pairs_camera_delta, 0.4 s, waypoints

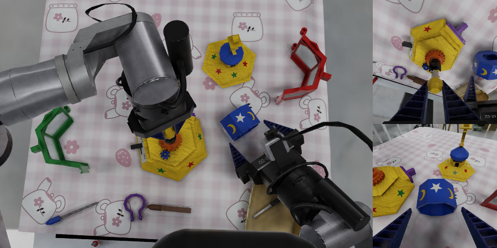R 138 23 927, -48 -60 64, 83 -54 12, 91. L -34 18 848, 8 37 93, 89 -44 10, 25. Camera 968, 0 -21 -98

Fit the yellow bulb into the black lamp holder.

R: position x=+0 y=+0 z=+0 grip=+1 | L: position x=+0 y=+4 z=+15 rotation rx=+0.0 ry=-0.1 rz=+0.2 grip=-25
